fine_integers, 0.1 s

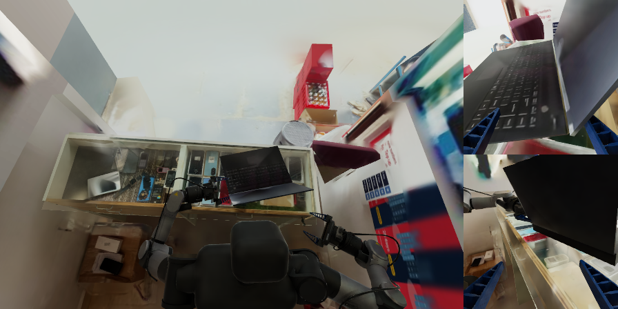R 182 -342 107, 50 86 -7, 87 -50 0, 93. L 382 42 55, 23 -95 -19, -97 -21 -13, 93. Camera 67 53 1156, 42 -3 -91, -3 -100 2
18217,-34249,10666,-16428,-9509,-15400,9252,38240,4249,5489,14753,-13291,13604,9287

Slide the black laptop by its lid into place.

18212,-34264,10644,-16431,-9515,-15396,9166,40158,5432,5990,14942,-13073,13811,9123
